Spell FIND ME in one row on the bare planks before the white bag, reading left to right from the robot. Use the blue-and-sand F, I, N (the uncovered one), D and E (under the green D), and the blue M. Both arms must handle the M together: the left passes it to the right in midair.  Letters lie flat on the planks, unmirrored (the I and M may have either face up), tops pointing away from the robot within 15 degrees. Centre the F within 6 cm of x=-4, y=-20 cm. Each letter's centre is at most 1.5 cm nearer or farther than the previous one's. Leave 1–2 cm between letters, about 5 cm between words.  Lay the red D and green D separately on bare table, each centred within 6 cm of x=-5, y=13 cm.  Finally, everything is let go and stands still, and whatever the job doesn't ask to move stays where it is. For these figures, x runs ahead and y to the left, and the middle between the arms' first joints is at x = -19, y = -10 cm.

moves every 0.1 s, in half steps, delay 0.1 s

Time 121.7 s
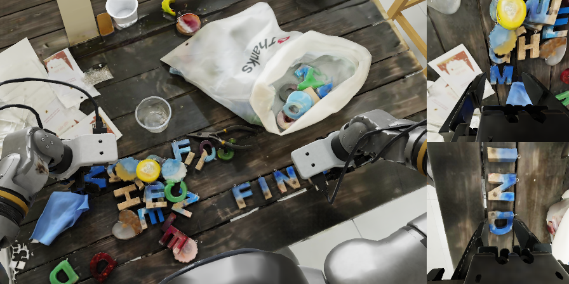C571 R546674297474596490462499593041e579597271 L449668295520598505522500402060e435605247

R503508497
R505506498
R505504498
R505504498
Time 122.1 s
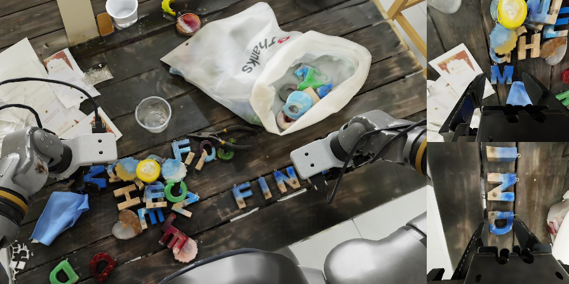C571 R546675297474596490462499593041e579597271 L449668295520598505522500402060e435605247

R505504498
R505504498
R505504498
R504504495
R504504495
R504504495
R505504498
R503504497
R504504495
R504504495
R504504495
R504504495
R504504495
R503504497
R505504498
R505504498
R504504495
R504504495
R504504495
R504504495
R504504495
R503504497501500498514 L500506500
R505504498501500498511 L502514501
R505502498499500497509 L502522501499502497500
L501528498499504497500
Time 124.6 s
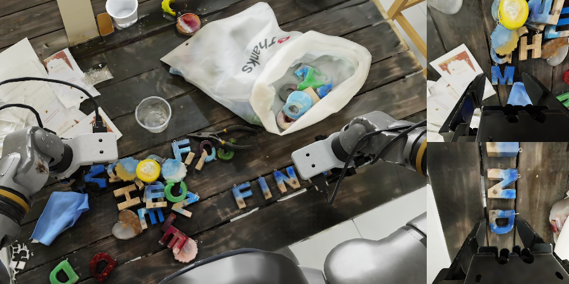C571 R547676297475596491463499593051e579597271 L449669295520598505522501402060e435606248

L499528497
L496526499
L497522497
L495520496
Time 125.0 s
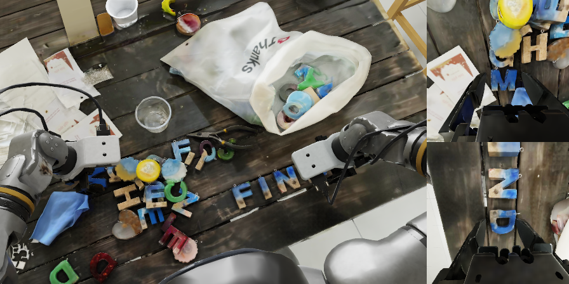C571 R548676297475596490463500593051e579597271 L450673295522597505521500402060e435608249

L495516496
L495512496
L496510494
L496508494
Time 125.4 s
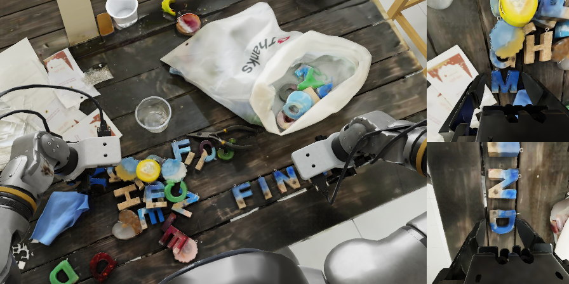C571 R547675297475596490463500593051e579597271 L450674296522597505521501402060e436609249

L496508494
L496508492
L496508492497502503460
L498508493497502503460
L496506494497500503460
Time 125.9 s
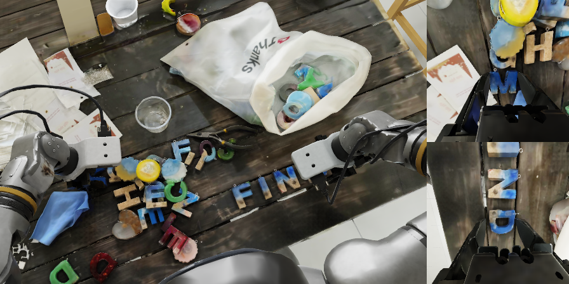C571 R547675297475596491462499593051e579597271 L450674296522597505520501402047e436609249

L496506494499500504460
L496506494499500504460
R500492500 L496500494
R500484500 L496492494
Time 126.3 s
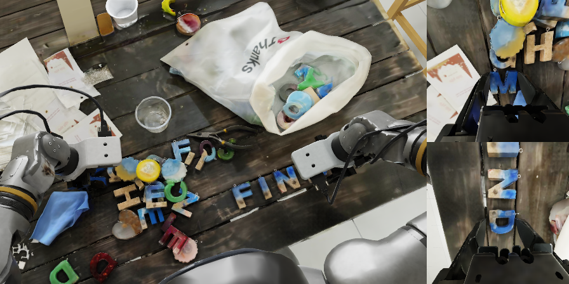C571 R547675297475596491462499593051e579597271 L450674296522597505521501402046e436609249

R499476502 L496480494
R497470503 L495472496
R492470510 L496472494
R492474516 L498474495
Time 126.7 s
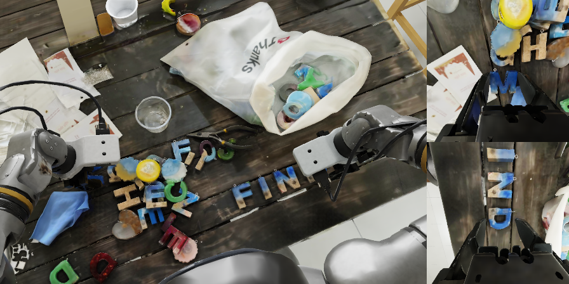C571 R547671298476597491462499592051e579595270 L449670296521598506520501402046e435607248

R493486512 L500484496
R498494506 L501492498
hold
hold
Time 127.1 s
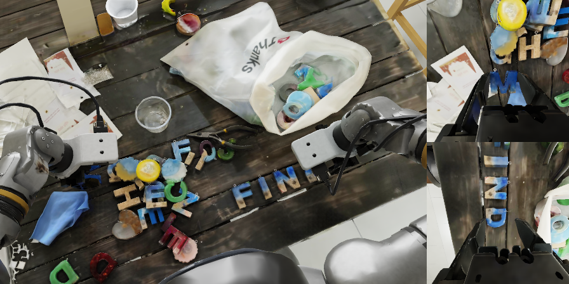C571 R546669299475596490461499592051e579594270 L449668295520598505520501402046e435605247

hold
R499496502496504505500 L501486498
R497490501493506508500 L503474497
R495480502487512517500 L512464496496494488490
R495472502481518523500 L518462492494488476490
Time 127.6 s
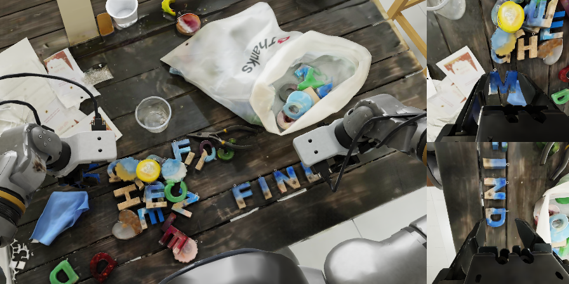C571 R546668300472595488464501593051e579594270 L449665295521598505521501402046e434604247

R494466504477522528500 L526462495492482469490
R493464502474522531500 L529460496491480467490
R485464499473522533500 L535462498490480464490
R482464497473522533500 L537464497492478463490
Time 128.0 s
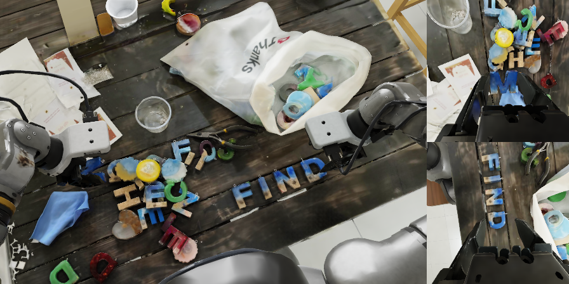C571 R545662300456587479474510596051e579595270 L454658294537593503529491405046e434602246

R478466496474524531500 L539468498492478463490
R476466495474524531500 L544472495490480464490
R474468495474524531500 L546476496490480464490
R472470494473522533500 L546476496490480464490
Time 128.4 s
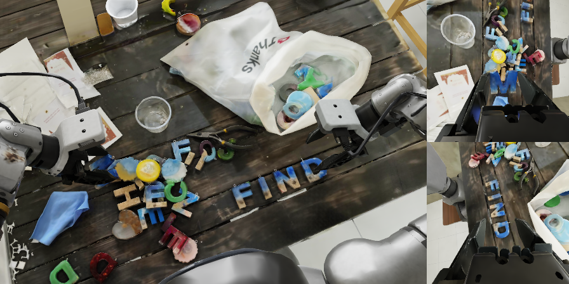C571 R542656299438574473485522596051e579596271 L460652294555583505538480410046e433602244

R473474492471522532516 L546478496491478462490
R471476491472524530516 L546478498491478462490
R471478491472524530508 L548478497491480462490
R470478489472524530500 L549478499490480464490
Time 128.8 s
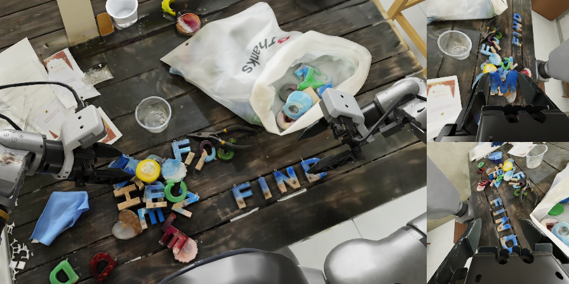C571 R537652298422556472492535593066e579597271 L467648294571570509544466417046e432604243

R470480489472524530500 L550478497490480464490
R469480486472524530500 L548478498491480462490
R469482486470524529500 L548480497491480462490
R469482486469522531500 L549480499491480462490
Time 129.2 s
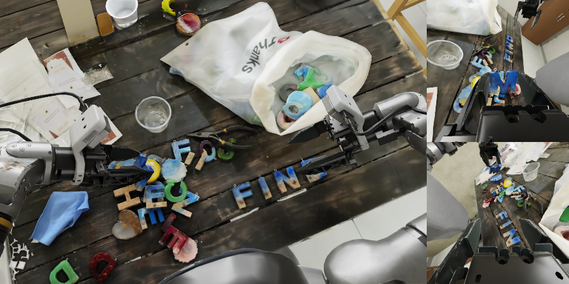C571 R532649296410537476497549587066e579599271 L474645294583554515545452425046e431606241

R468484488472522530500 L549478499491480462490
R468484488472524530500 L549478499492480463490
R468484488472524530500 L549476499492478463490
R468486488472524530500e510524485 L551476500492478463490e499540480
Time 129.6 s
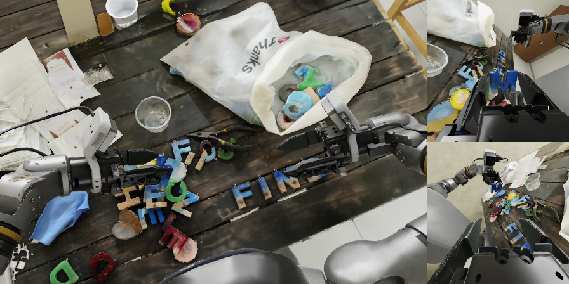C571 R526646294403516484497563578066e580601270 L482642294590537523543438434046e431610238

R468486488472524530500e511528483 L551476502493480461490e501544479
R465480491475522531500 L548472503495480462490
R462474494477520532500 L548470503496480464490
R467482490475522531500 L549472501494480464490
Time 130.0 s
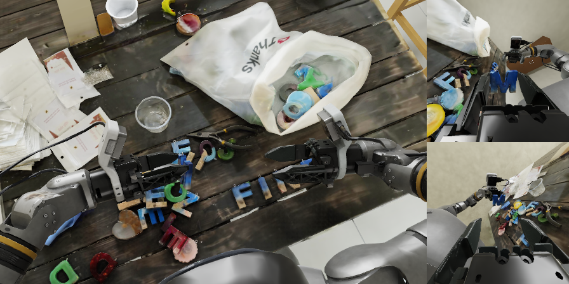C571 R521645291400497496495575566066e581606268 L489640294592519534537426443046e431616235

R479490492482516519500 L535480498496488475490
R481490495485514518500 L530482499496488477490e512544485
R481488495487512517500 L529486498496488477490e515550482
R480490490485512518500 L531484497496490477490
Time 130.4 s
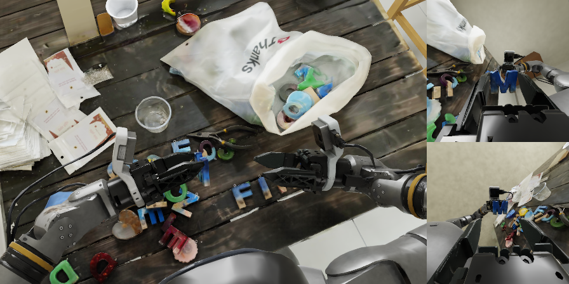C571 R517643290402484508491581558066e582610265 L495638294590506543529419449046e432622233

R487488495491506512500 L517482500500494487490
R488492493489506511500 L516488497499494487490
R489494494490506509500 L517492496497494486490e516534487
R488496491489506511500 L519492494497494486490e519540484
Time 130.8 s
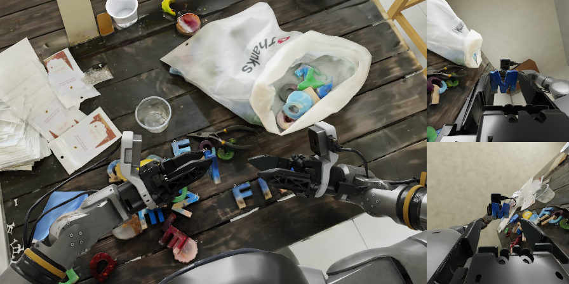C571 R515642289404477515488584553066e583614262 L498636295588499547525416452046e434627231

R490496492490504509500e503522475 L517492496500496489490
R491496490491504507500e503522474 L515494495500498494490
R493496491496502505500 L511496493
R491492490498500506500 L512496492498498493490
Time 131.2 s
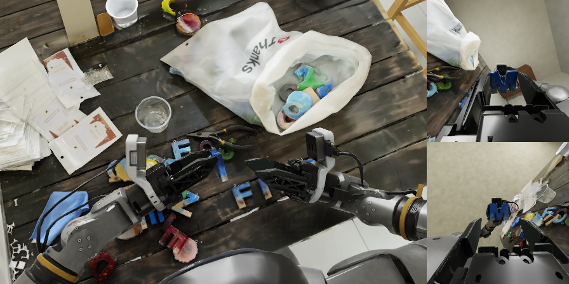C571 R513642289406473521487586549066e583618258 L500635295586494550521414454046e437633229

R490496488495500507500 L516496491499498491490e521532484
R492498488494500504500 L514496492498498493490e518530485
R495500490e502510484 L509496493
R497500490e501508485 L503498493
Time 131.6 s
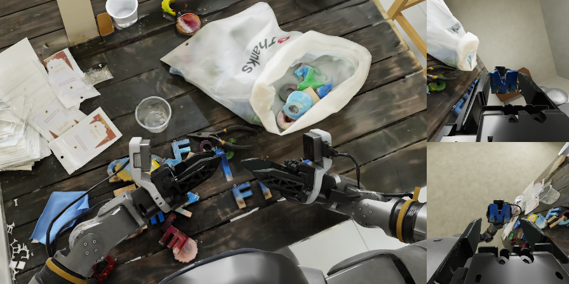C571 R512641289407471523485586548066e583619257 L501635295585491553518412456046e439636228

R497500490 L506502489
R496500492 L506502489
R497500490 L506502489
R497500490 L508502490
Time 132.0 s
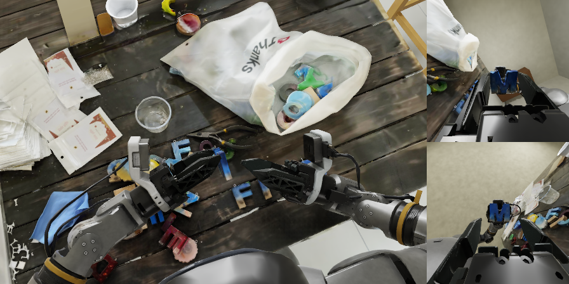C571 R512641289407471523485587548066e583620256 L501635295584491553519413455046e439636228

R497500490 L506502489
R497500490 L506502489
R497500490 L506502489
R497502490 L508502490
R497502490 L508502490
R498502493 L505500493
R500500494 L505500493
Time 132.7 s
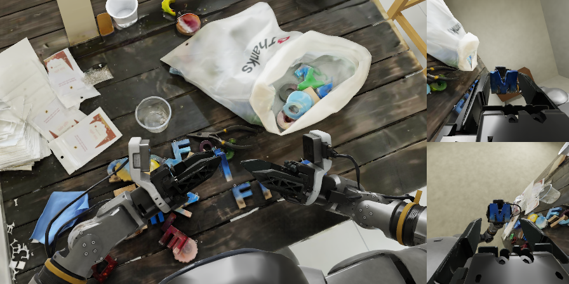C571 R512641288407471523485587548066e583620256 L501635295585492553519413455046e439636228

R500500496 L505500493
R500500496 L505500493
R500500496 L504500495
R500500496 L504502495
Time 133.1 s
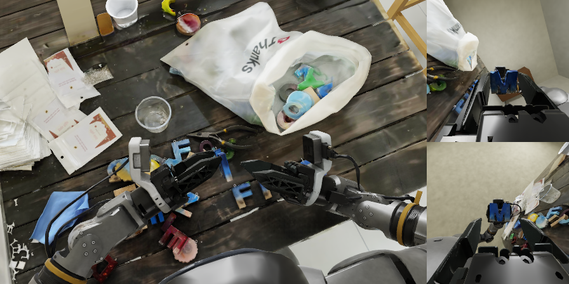C571 R512641288407471523484587547066e583620256 L501635295585491552519413455046e439636228

R500500496 L504502495
R500500496 L504502495
L503502497
L503500497
L503500497
L503500497
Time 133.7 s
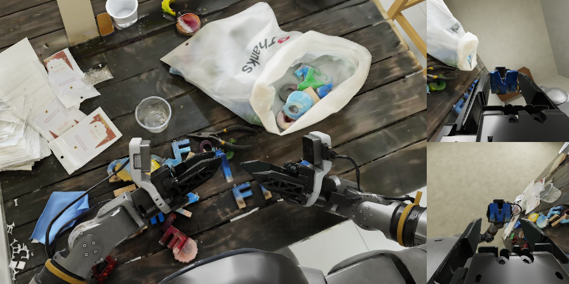C571 R512641288407471522484587547066e583620256 L501635295585491552519413455046e439636228

L503500497
R496500500 L503500497
R489498500 L503500497
R481498499498500499500
R477494500
R481494499e496520482
R484496498498500499500e496522477
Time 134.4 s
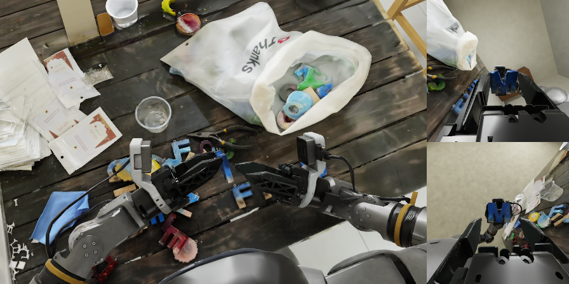C571 R509641287407472523485588546066e583621255 L501635294585491552519413455046e439636228

R485494501
R485492501
R487494500
R487494500
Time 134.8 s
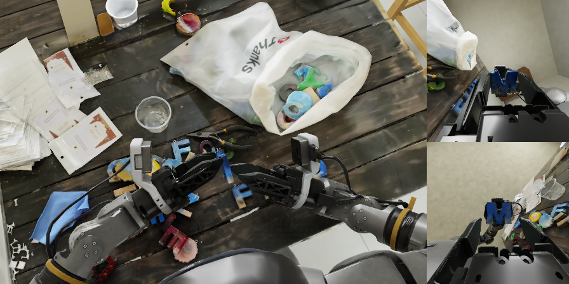C571 R507641287406473523486588545066e582624253 L501635294585491552519413455046e439636228

R487494500e492520486
R487494500e492522482
R489494500
R491496501
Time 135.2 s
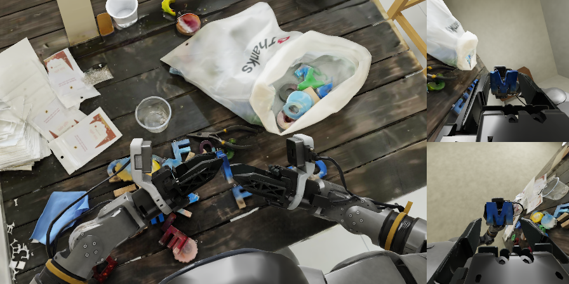C571 R505640287407473523485588545066e581626251 L501635294585491552519413455046e439636228

R496496500499500502460
R497496501501500503460
R497496501501500503460
R497496501500500500460
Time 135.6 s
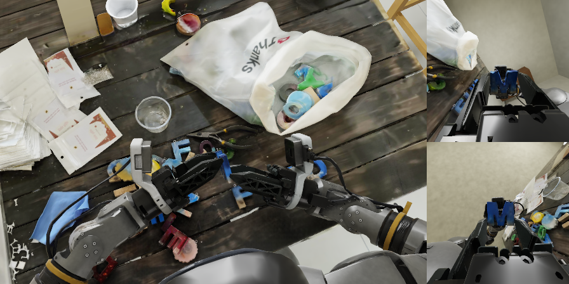C571 R505640287407473523485588545047e581627251 L501635294585492552519413455046e439636228

R497496501500500500460
R497496501499500502460
hold
hold
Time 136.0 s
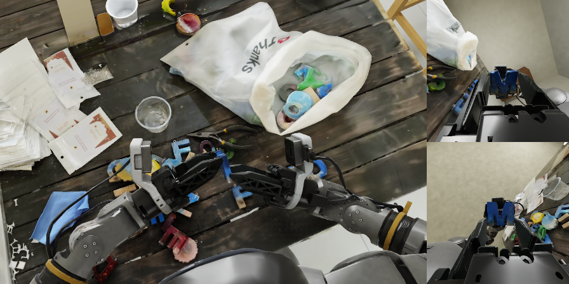C571 R504640287406473523486588545047e581627251 L501635294585491552519413455046e439636228

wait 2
L500500500500500500520
L501500498500500500520
L500500500500500500516
hold
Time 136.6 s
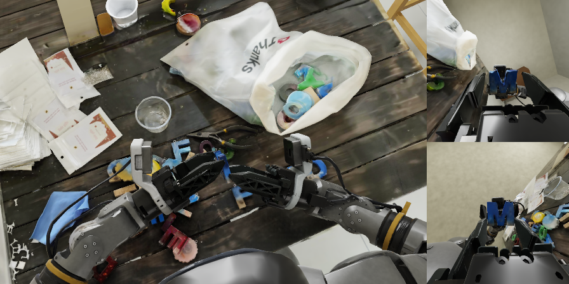C571 R504640287407473523485588545047e581627251 L502635294585491552518413455064e439636228

L497502503
L497502503
L497502503
R515500506 L489502500
R528500510 L484502498
R547506517501504485490 L467502492
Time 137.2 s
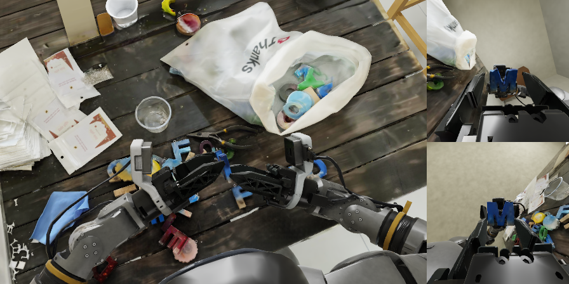C571 R505640287407472522484588546047e582626251 L501635293585491551518413455065e439636227

R556512521502508471490 L453500489502496501500
R562514523504512461490e527440478 L442498485500490500500e492494452
R561510525506512462490e521444473 L440496484501486498500e498496448
R564512524507512458490 L439492486503486499500
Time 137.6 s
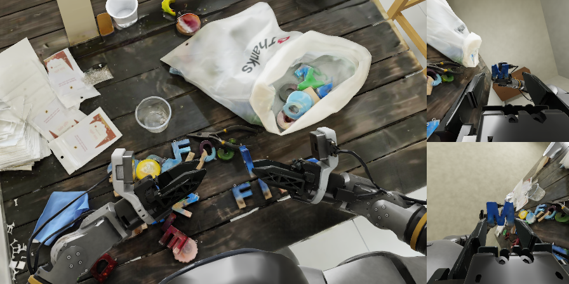C571 R516643290404489527503589546047e586616250 L493636290584492554519412457065e436633221

R562514523508510456490 L438492488505486504500
R562518523507510458490 L439494486504486501500
R564516528509512459490e505460481 L437494485502484501500e500486455
R566518529509514459490e503472474 L437492487503484499518e505490457
